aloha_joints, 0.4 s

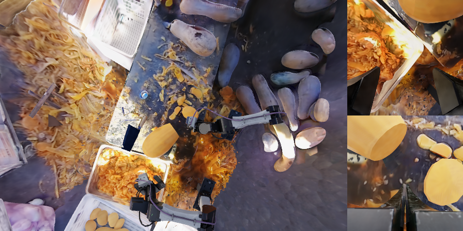R joints 34 58 38 -21 16 15, 265 -120 136, 77 18 -62, 21 -98 -3, 0. L joints 14 95 85 -62 38 47, 350 255 176, 38 -54 -75, -67 -72 18, 87. Camera 328 -4 1307, 5 -12 -99, -92 -39 0
[0.253, 1.661, 1.483, -1.088, 0.664, 0.828, 1.00, 0.585, 1.010, 0.671, -0.359, 0.276, 0.255, 0.00]

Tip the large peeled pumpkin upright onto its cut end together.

[0.206, 2.176, 1.766, -1.286, 1.033, 1.628, 1.00, 0.525, 1.115, 0.608, -0.036, -0.294, -0.160, 0.00]
